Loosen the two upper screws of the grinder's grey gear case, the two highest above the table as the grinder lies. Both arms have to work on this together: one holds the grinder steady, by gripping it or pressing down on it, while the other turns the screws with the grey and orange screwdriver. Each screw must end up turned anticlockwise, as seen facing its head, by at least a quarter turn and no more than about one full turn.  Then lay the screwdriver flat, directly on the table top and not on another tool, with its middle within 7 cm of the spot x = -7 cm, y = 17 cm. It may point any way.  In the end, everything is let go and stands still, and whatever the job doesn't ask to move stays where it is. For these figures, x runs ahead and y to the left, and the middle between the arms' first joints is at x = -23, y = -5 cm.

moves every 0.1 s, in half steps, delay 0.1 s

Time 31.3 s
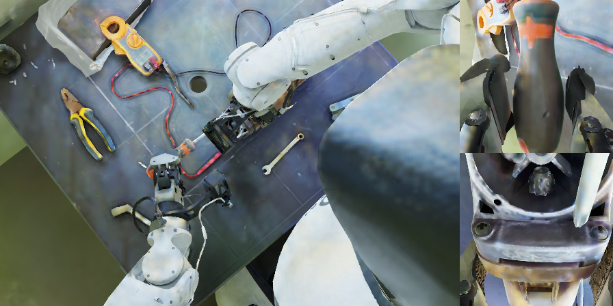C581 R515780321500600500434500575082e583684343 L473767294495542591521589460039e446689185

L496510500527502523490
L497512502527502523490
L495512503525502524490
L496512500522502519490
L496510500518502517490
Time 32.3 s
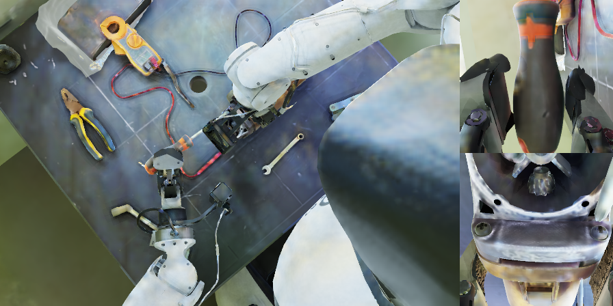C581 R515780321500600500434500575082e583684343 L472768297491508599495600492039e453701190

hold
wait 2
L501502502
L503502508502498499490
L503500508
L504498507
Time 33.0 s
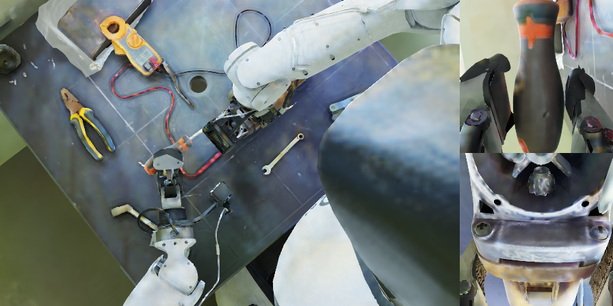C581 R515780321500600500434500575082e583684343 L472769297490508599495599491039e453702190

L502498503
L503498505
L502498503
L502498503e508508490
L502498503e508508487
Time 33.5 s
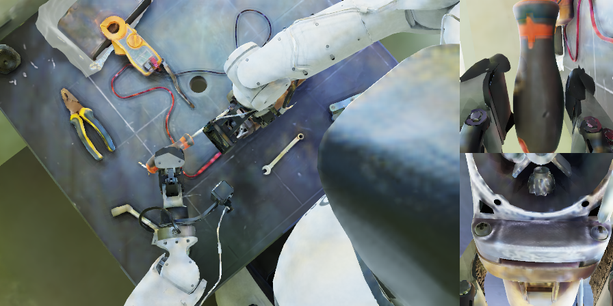C581 R515780321500600500434500575082e583684343 L472768298490508599495600492039e454703190

L501500502
hold
L504500502
L505500504
L505500504
L505500504
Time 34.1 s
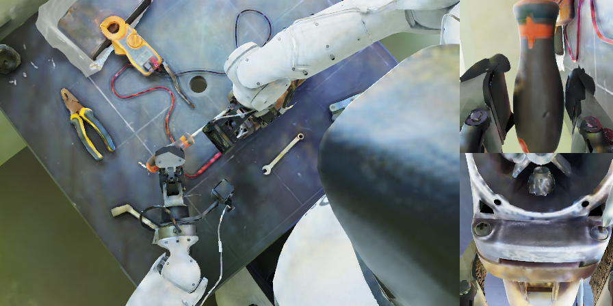C581 R515780321500600500434500575082e583684343 L472768298490508599495600492039e455703189

L500500500
hold
hold
hold
hold
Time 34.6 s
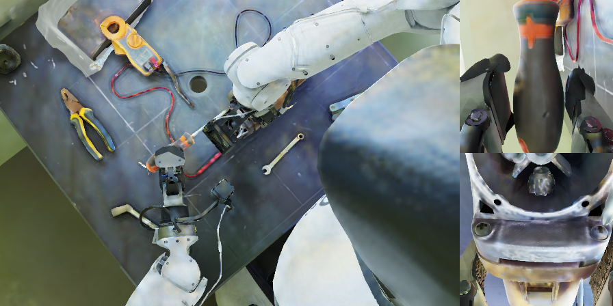C581 R515780321500600500434500575082e583684343 L472769298490508599495600492039e455703189

hold
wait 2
L504498502
L509498503
L508496502498500497490
L508496502494500494490
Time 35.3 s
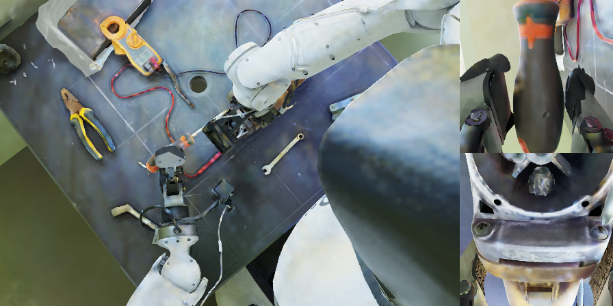C581 R515780321500600500434500575082e583684343 L472769298489508599495599491039e455703189

L507494503489502490490
L506494506488502489490
L506492506488500489490
L506492506488500489490
L504492507488500489490
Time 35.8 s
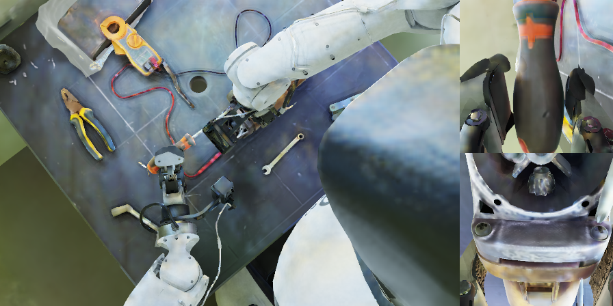C581 R515780321500600500434500575082e583684343 L473769297489520597505598480039e452700187

L504492507487500487490
L504492507487500487490
L504490507488502489490
L504490507488502489490
L504490507488500489490e496490491
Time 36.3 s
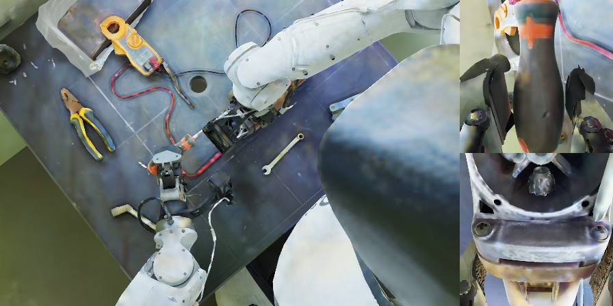C581 R515780321500600500434500575082e583684343 L473770297491535593516593467039e450696186

L500490507488498489490e496490491
L498492504488498489490
L497492507488498489490
L495492508488498489490
L494492506488498489490
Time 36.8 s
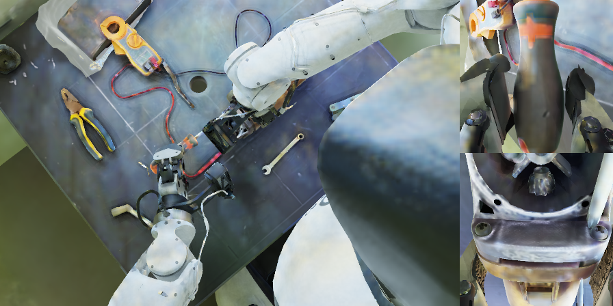C581 R515780321500600500434500575082e583684343 L474770297495547588526585455039e448693184

L494490506488498489490
L494490506486498490490
L495490508487498492490
L495490508489498490490
L494492506488498489490
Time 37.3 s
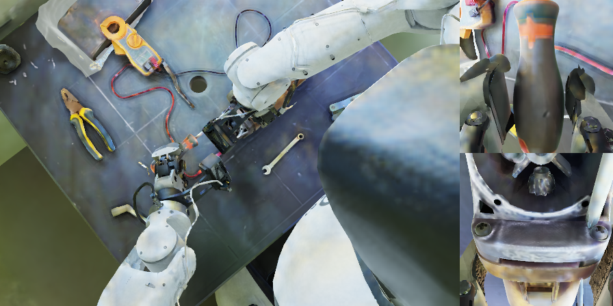C581 R515780321500600500434500575082e583684343 L475770297500559581536575445039e447690185

L494492506488498489490
L493490507488498489490
L495490508486498490490
L494490509487498492490
L494492509489500490490
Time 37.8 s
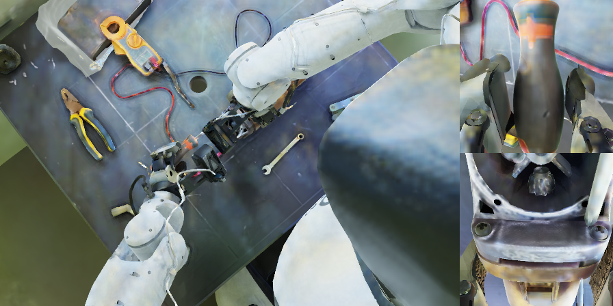C581 R515780321500600500434500575082e583684343 L475771296506569572545562436039e446688186

L495494508488500489490
L493494507494498494490
L494492509
L494494506
L493494507
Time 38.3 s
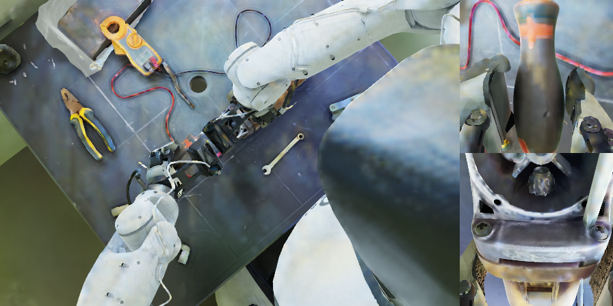C581 R515780321500600500434500575082e583684343 L475771296510574567549555432039e445687187

L493494507
L494494506
L494494506
L494494506
L496494505
L496496505
L498498504
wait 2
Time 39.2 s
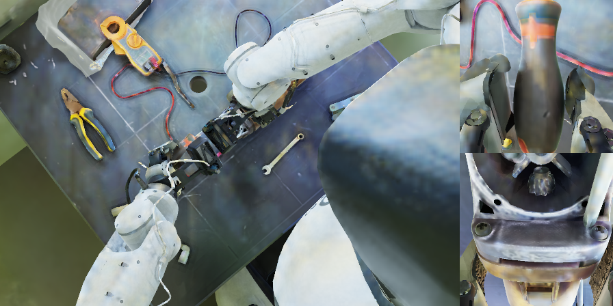C581 R515780321500600500434500576082e583684343 L474770297509574567549555432039e445687188

hold
L493500497
L487502494
L490502495
L488502493504500507490
L486500490512502511490
L496506483517504515490
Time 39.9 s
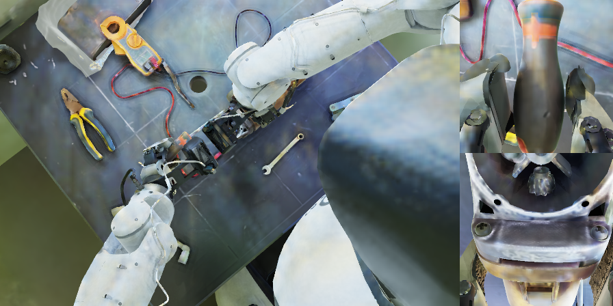C581 R515780321500600500434500576082e583684343 L471768298506570571547561436039e445687186

L510516475518504517490
L517518475518506517490
L515520476519506519490
L516522477519504519490
L517526479516504518490
